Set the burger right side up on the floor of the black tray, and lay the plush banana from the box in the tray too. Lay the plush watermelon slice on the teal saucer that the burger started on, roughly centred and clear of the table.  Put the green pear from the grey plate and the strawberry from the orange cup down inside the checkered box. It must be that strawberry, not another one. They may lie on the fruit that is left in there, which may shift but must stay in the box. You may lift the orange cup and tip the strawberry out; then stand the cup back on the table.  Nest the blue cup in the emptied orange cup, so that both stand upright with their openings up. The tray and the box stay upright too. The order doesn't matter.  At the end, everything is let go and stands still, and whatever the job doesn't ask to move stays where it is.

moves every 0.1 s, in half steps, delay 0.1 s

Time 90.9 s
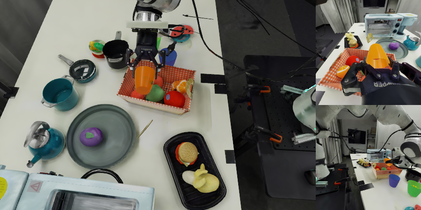C563 R486652354495545411400501506076e577553370

R483516534455502503490
R485522534466502503490
R486526531479502503490
R485524525492502502490
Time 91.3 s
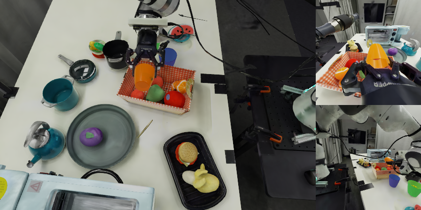C563 R486652356495526404400500505076e576564376

R486520517
R487516515
R491518515
R495520513
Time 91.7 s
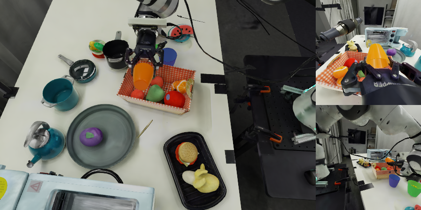C563 R484652357494524403400499505076e575569378

R498518510
R500512509
R501504506
hold
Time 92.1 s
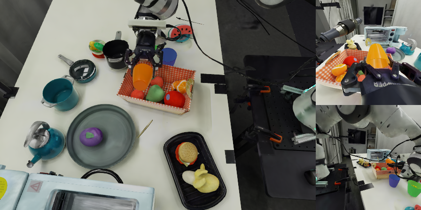C563 R484655358494524403400499506076e575571379

R502496499
R502496499
R503498497
R503498497
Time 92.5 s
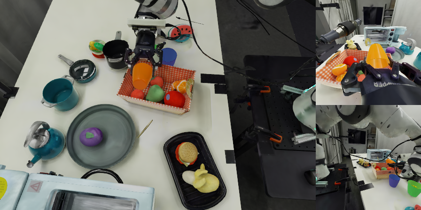C563 R483654359494524403400500507076e575572379

R503498497
R503498497
R503500497
R504500498
R504500498
R504500498
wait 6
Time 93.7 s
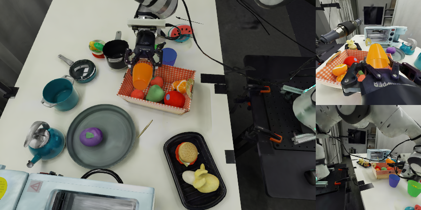C563 R484654358494524403400500506076e575572379

hold
hold
hold
hold
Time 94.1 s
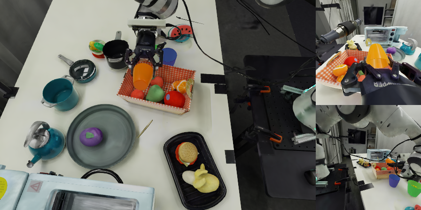C563 R484654358494524403400500506076e575571379

R496476502506498504490
R495452503510496507490
R487444501520490515490
R482444499531484523490
R474458497538480529490
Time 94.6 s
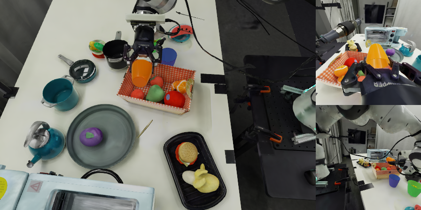C563 R483648359496528404400497503076e576567377

R469470495540476530490
R465484496541476532490
R461494501539474533490
R456500505539474533490
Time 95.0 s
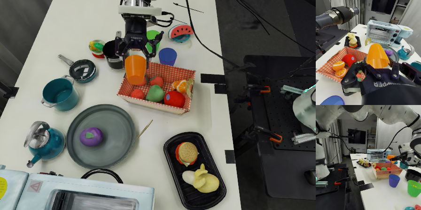C563 R478642357500546411402484491076e575559372

R453504508539474533490
R450506510539474533490
R449508508540472534490
R449508508539472533490
